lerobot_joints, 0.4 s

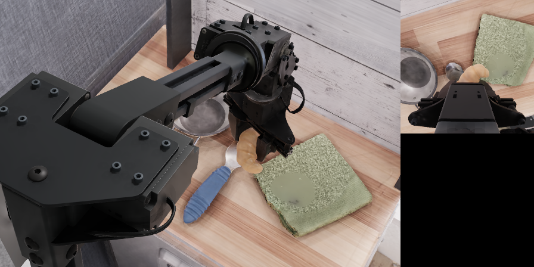R joints 6 11 21 2 58 18, 306 30 64, 0 -1 -100, -25 -97 1, 31. Camera -12 -121 599, 45 32 -83, 58 -82 0
{"j1.pos": 6.2, "j2.pos": 11.4, "j3.pos": 20.8, "j4.pos": 1.8, "j5.pos": 58.0, "j6.pos": 18.1, "grip.pos": 56}

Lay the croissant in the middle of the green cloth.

{"j1.pos": -2.3, "j2.pos": 14.7, "j3.pos": 19.4, "j4.pos": 2.2, "j5.pos": 55.7, "j6.pos": 11.1, "grip.pos": 43}
